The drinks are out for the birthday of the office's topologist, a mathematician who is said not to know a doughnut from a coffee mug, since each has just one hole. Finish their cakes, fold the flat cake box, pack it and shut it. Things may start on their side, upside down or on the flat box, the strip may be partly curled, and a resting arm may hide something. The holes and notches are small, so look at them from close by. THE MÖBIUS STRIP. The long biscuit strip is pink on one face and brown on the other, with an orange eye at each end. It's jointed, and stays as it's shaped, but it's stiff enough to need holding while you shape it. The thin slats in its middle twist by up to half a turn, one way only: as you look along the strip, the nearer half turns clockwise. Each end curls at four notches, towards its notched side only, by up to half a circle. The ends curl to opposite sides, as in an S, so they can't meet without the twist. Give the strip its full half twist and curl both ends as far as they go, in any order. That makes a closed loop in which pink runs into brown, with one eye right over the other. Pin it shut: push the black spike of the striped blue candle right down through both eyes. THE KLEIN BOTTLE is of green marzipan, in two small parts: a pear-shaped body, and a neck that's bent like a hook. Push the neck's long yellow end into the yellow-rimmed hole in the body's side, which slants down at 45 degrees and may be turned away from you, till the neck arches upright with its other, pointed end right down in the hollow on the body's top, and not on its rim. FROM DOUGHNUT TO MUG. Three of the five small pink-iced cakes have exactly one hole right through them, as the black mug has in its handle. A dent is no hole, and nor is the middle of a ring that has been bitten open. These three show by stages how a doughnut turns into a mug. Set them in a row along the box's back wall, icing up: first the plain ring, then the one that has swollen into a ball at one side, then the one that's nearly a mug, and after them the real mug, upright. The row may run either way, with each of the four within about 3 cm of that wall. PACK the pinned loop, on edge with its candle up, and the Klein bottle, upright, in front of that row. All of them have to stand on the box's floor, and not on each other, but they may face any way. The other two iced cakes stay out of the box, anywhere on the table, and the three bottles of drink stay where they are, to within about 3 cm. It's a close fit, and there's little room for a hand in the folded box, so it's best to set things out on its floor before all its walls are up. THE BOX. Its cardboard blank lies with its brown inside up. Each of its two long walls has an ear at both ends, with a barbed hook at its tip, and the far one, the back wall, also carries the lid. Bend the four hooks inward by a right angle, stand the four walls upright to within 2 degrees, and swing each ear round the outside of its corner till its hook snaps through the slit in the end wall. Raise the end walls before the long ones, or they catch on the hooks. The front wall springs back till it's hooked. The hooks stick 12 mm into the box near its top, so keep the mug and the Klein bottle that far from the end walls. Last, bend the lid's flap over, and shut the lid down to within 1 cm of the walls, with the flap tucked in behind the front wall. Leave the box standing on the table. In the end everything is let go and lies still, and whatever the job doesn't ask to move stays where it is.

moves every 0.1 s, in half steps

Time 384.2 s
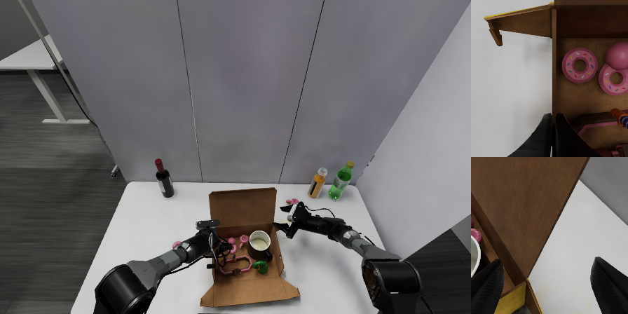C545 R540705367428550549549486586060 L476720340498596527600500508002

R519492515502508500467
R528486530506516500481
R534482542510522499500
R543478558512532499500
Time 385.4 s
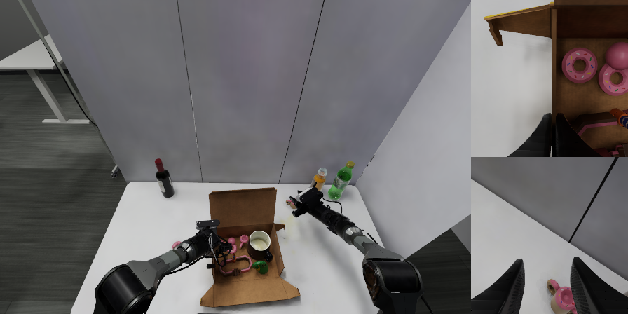C545 R561698388461544581582477552035 L476720340498596527600500508002

R568508530494540498500
R578516528488548499500
R581522521484550499500
R575532508478546501500
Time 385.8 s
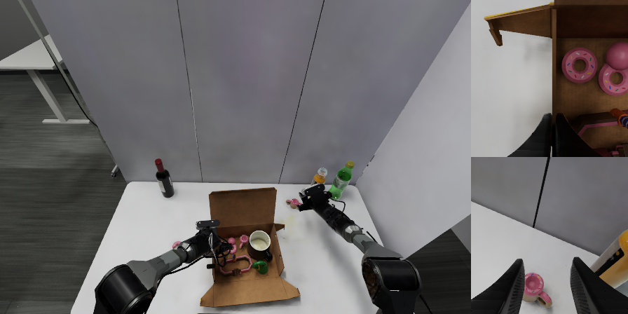C545 R573700392482548586593479531035 L476720340498596527600500508002

R568538498474544503500
R553544485468538508500
R543550478465536510500
R524552469461530516500
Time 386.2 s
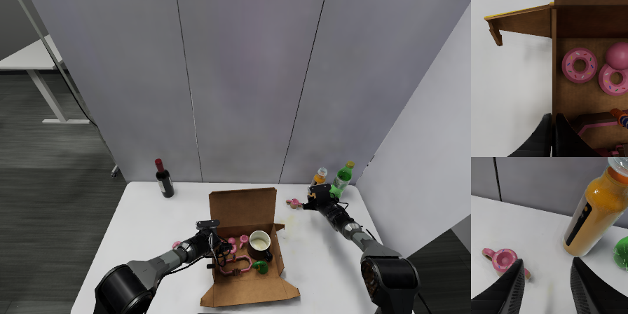C545 R583706391499561579598486512035 L476720340498596527600500508002

R508554463459526520500
R484552457457516526500
R469550454458512530500
R451544453460504532500
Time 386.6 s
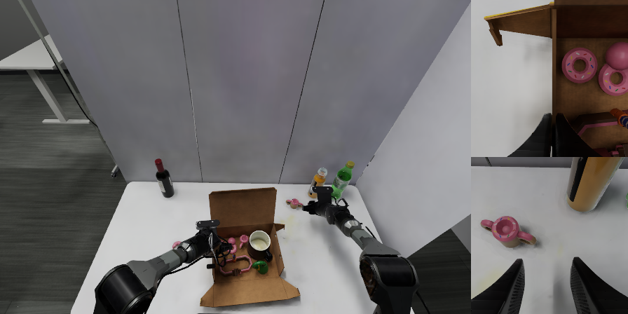C545 R582713384497577564600503501035 L476720340498596527600500508002

R439536453462500536500
R425526454466494538500
R417516457468492542500
R410502461472488544500
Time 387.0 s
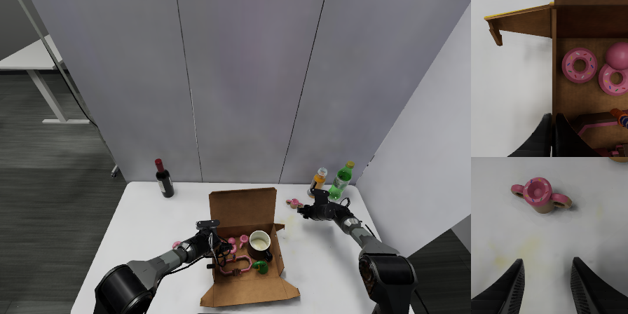C545 R572717378480584550597524499035 L476720340498596527600500508002

R402494463477484545500
R402482467481482545500
R408476473486482543500
R425478478490484535500
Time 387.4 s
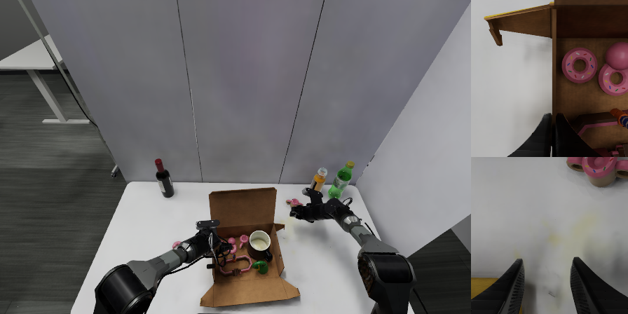C545 R560714374458581540589546501035 L476720340498596527600500508002

R429472482494482532500
R425466480494482534500
R431466482496482532500
R439468483498484528500
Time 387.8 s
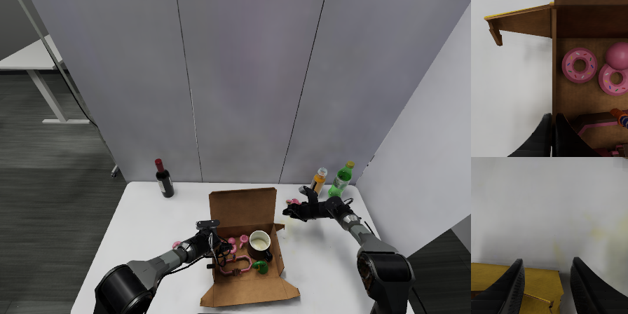C545 R551709373443574536580560505035 L476720340498596527600500508002

R457480488499488518500
R471490490499492510500
R481496491500492506500
R483498491500494504500
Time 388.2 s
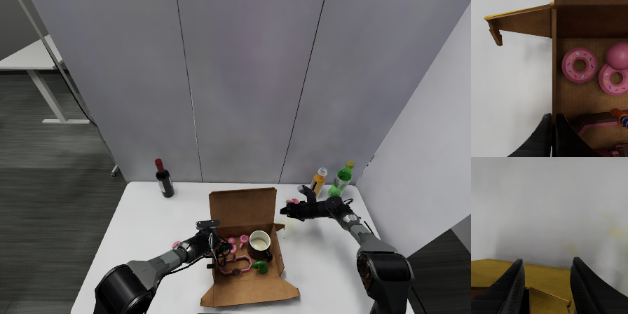C545 R548707373438571535577564507035 L476720340498596527600500508002

R485498491498494504500
R485500491498494502500
R487500491498494502500
R487500491498494502500
R487500491498494502500
R487500491498494502500
R487500491498494502500
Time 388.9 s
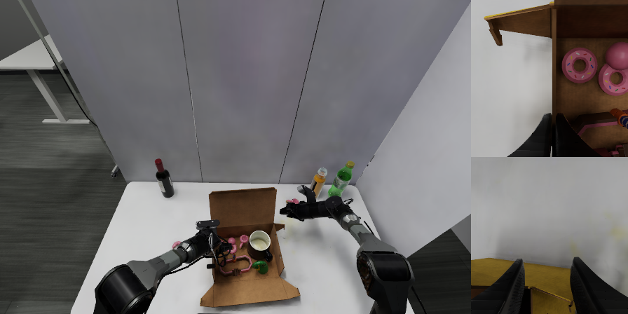C545 R548707372438570534576564507035 L476720340498596527600500508002

R488500493
R492500496
R496498498
hold
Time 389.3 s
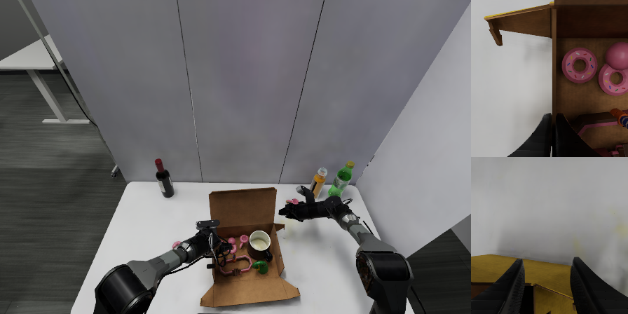C545 R547708372437570533576565508035 L476720340498596527600500508002

hold
R496512500
R492528500
R488540493
R487548485
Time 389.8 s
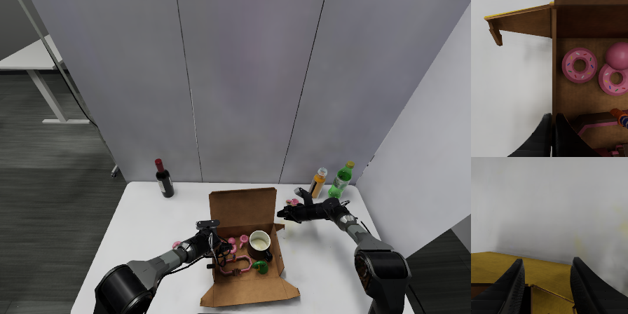C545 R545711371436570531575565509035 L476720340498596527600500508002

R493540474
R496528464
R498516456
R495502452
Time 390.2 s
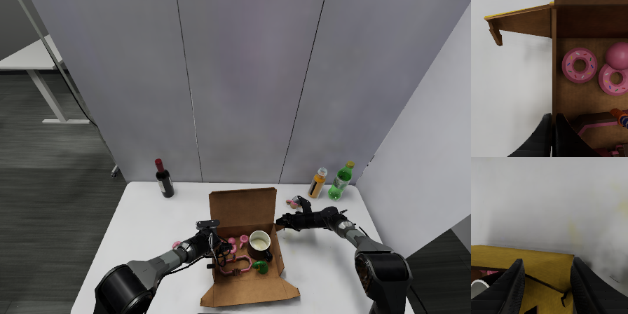C545 R544716365436570532576565508035 L476720340498596527600500508002

R485498453
R477498453
R480498467
R478498473502500494500
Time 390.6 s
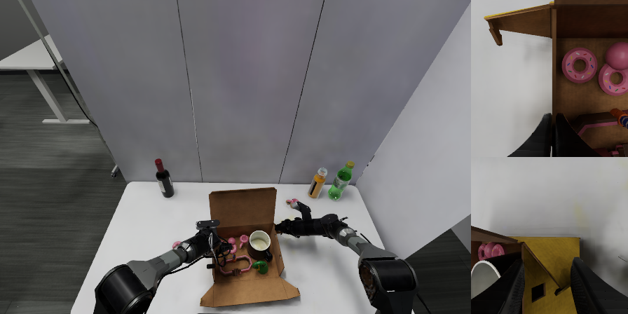C545 R542716359437570533576564508035 L476720340498596527600500508002

R477500477503500488500
R481500481501502488500
R485502489503502480500
R490502495506502470500
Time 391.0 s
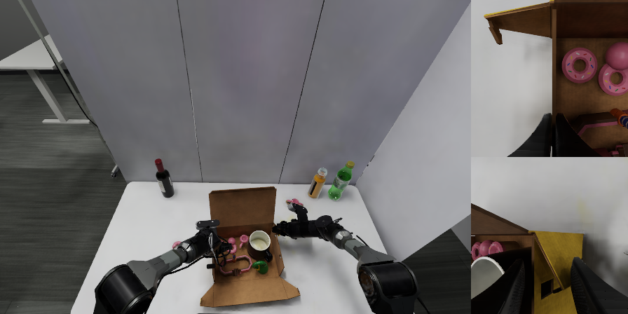C545 R539716358444575535582557510035 L476720340498596527600500509002

R492504500510504459500
R494502506511504453500
R497500512513506451500
R497498514513506451500
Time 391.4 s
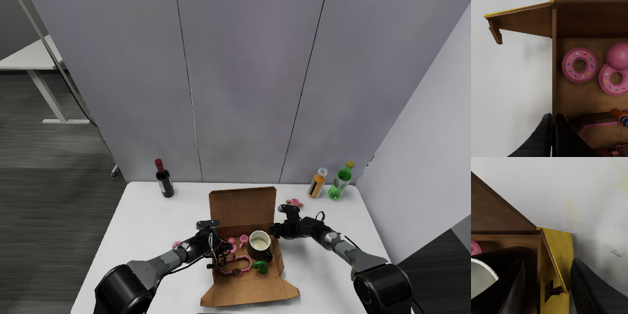C545 R538718357464586537593534512035 L476720340498596527600500509002

R499496516515506453500
R499496518515506455500
R499498518514506459500
R501500514512506463500
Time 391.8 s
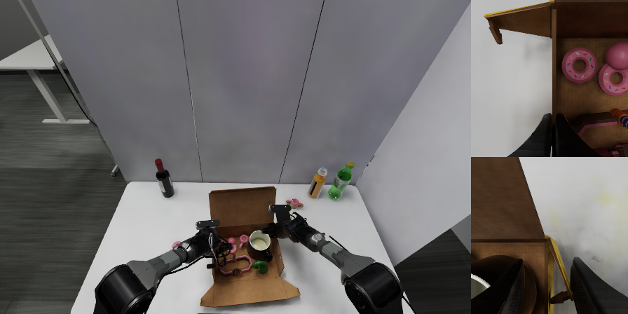C545 R537718359488589544599508511035 L476720340498596527600500509002

R501498512509504477500
R498496508505502490500
R498496506
R496496504
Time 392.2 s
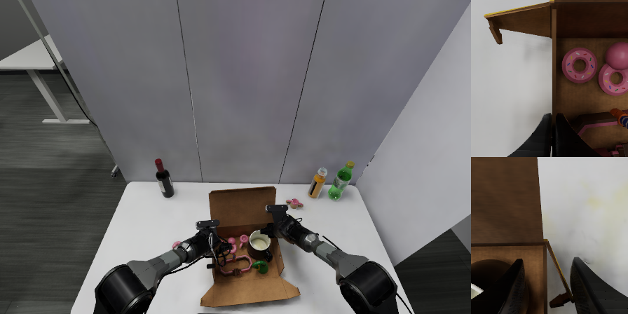C545 R538718360495589545600501510035 L476720340498596527600500509002

R496496504
R496496504
R496496504
R496498504
R496498504
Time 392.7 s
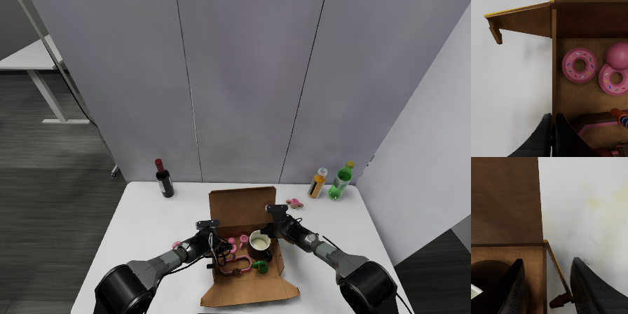C545 R538718360496589546600500510035 L476720340498596527600500509002

R496498504
R496498502
R496498502
R496498502
R498498502502500502466
R498498502502500502466
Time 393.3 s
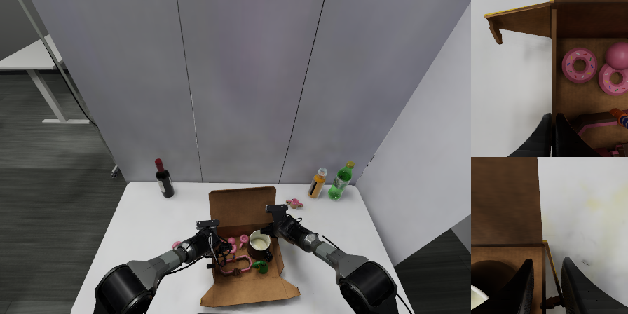C545 R538718360495589546599500510013 L477719340498596527600500509002

R498500502502500502480
R502500502
hold
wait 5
R500498500 L500502498498500502532
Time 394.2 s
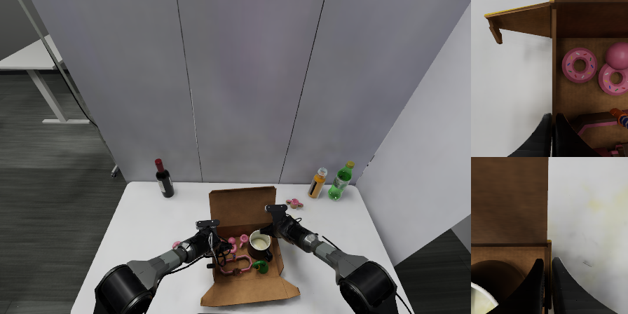C545 R537718360495589546599500511005 L477719340498596527600499509007

R498498500500500500496 L500500500498500502532
R500498498 L496482498498500502522
R500498500 L488468495
L471452484496500502500
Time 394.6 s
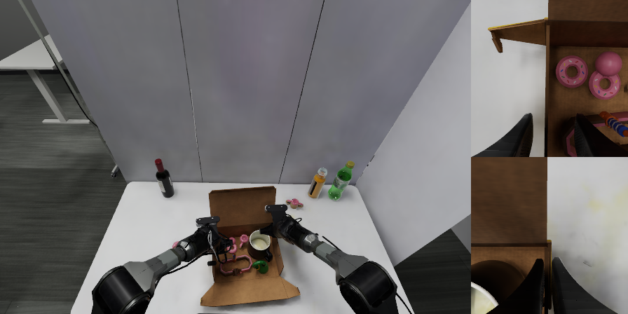C545 R537718360495589546599500511005 L477714342500596529599497510033

L456442474494498502500
L440454463492496496500
L427470454490496493500
L429488450489496491500
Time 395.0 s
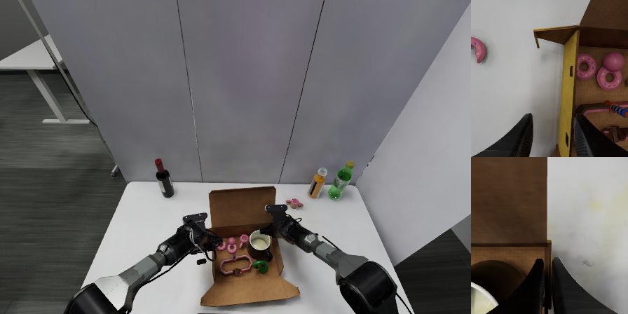C545 R537718360495589546599500511005 L469704338504596529599491515033

L439500449489500483500
L449506451488502473500
L474512473490508463500
L502516494493512454500
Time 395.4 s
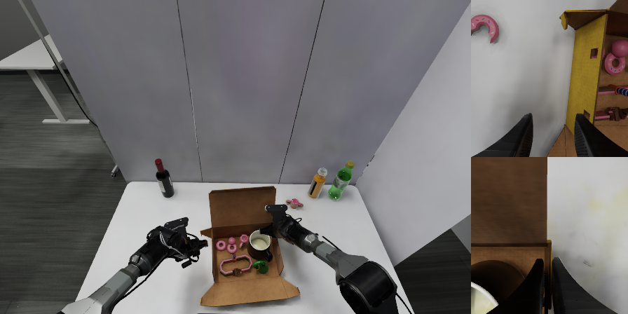C545 R537718360495589546599500511005 L462703333520595524595475517033

L522520531501512454500
L529520556507510454500
L523522547504508470500
L515524553507506478500
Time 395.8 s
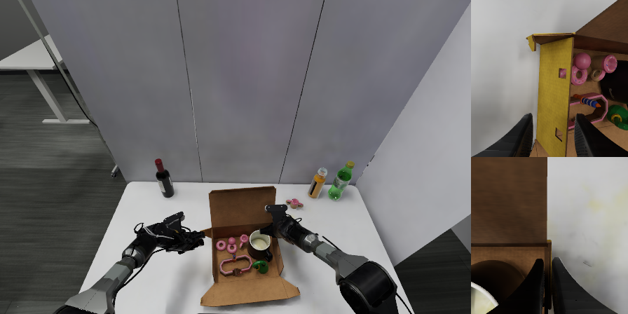C545 R537718360495589546599500511005 L465703341543586528587452512033

L510524564509502479500
L509522580513502477500
L505520582515500481500
L500518572513498485500
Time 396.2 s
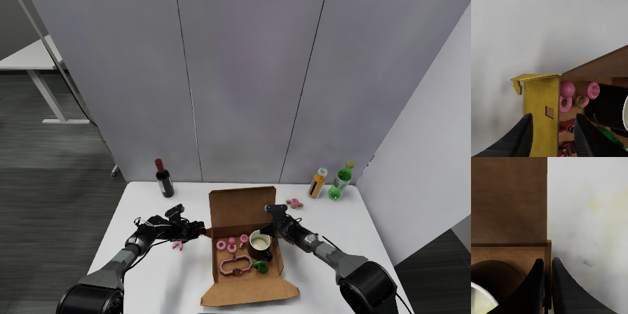C545 R537718360495589546599500511005 L466704353552578535581442509033

L497518558510498491500
L497520548508500494500
L498520532504500496500
L497520524504500498500
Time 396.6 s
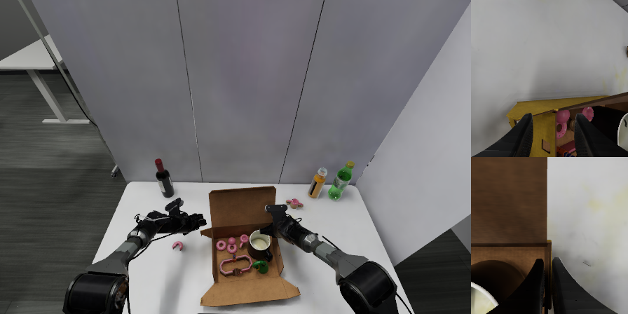C545 R537718360495589546599500511005 L466705361555573541578438507033

L497520520
L497520518502502498500
L497520516
L497520514500502498500
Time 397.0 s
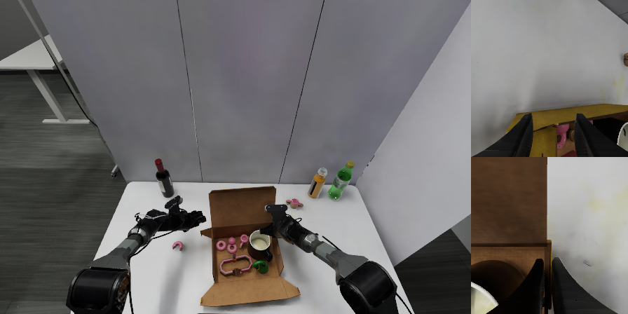C545 R537718360495589546599500511005 L465705365556571543577436506033

L499520514
L499522514500500500500
L498520508
L498520502
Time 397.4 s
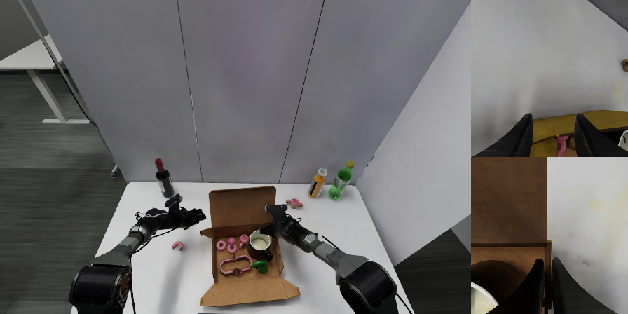C545 R537718360495589546599500511005 L465705367555570545576436506033

L500520498
L500520496
L500520496
L500520496
L500520496
L500520496
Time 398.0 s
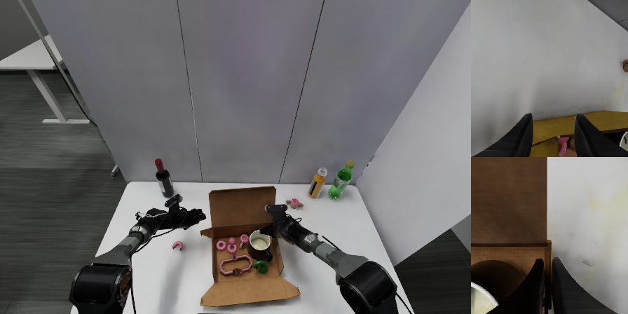C545 R537718360495589546599500511005 L465706367555570545576436506033

L500518496
L502512496
L502506496
L502506496
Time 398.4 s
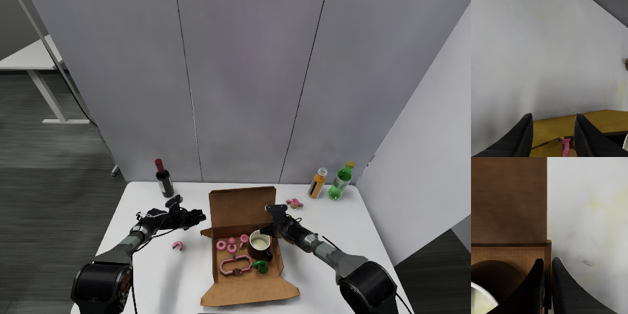C545 R537718360495589546599500511005 L465707368555571544577436506033

L502506496
L502506496
L502504496
L500506496
L502504496
L502504496
L500504496
L500504496
L506518496
L514532493498502498500
L516546491
L515554487
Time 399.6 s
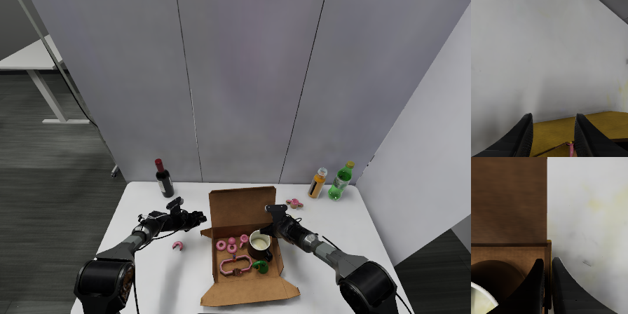C545 R537718360495589546599500511005 L465711368556570544576435507033

L517544475
L516534465
L517520455
L519510449
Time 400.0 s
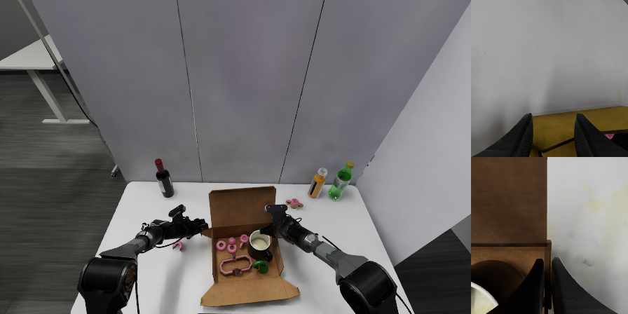C545 R537718360495589546599500511005 L467718363555571543576436508033

L525498448
L531492450
L539496450500506504500
L542496458500506506500
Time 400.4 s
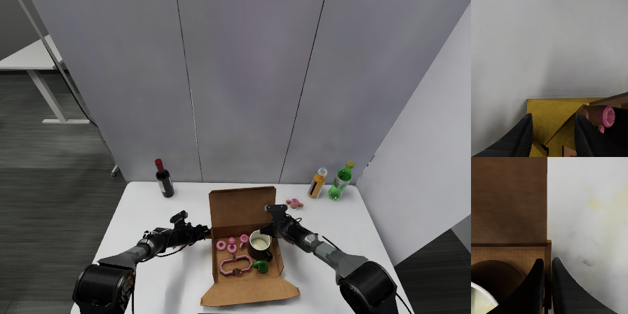C545 R537718360495589546599500510005 L470718357553572545578438508033

L534494470500504504500
L529496480501504512500
L529496484501504522500
L527496486502506530500
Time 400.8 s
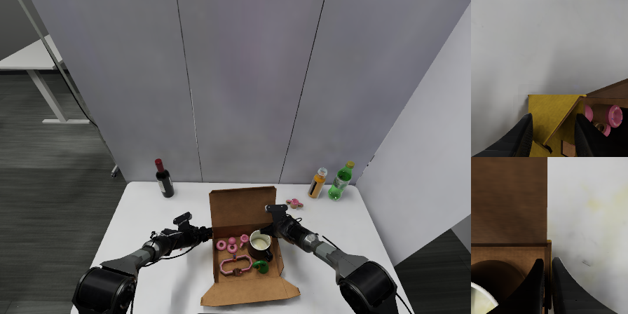C545 R538718360496589546599500510005 L471718356544577547583446510033

L528494490502506534500
L526494495502506536500
L524496495502506536500
L522498497502504540500
